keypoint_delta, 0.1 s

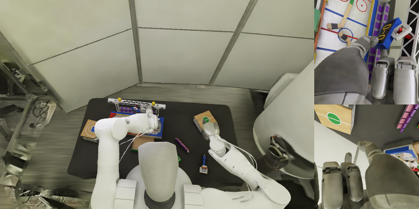R 333 1105 530, 8 87 49, -14 50 -85, 25, tips -49 -73 197, -45 -104 196, -28 -73 99, -8 -77 94, 10 -84 84. L -107 1149 665, -76 49 42, 48 0 88, 12, tips -45 82 191, -45 102 189, -28 77 99, -7 79 94, 11 85 83. Camera 1320, 2 84 54, 100 -2 0

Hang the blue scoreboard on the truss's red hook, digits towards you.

R500500500501498503499503496t500499500i500501500 L500503510495500489507500510r500500500
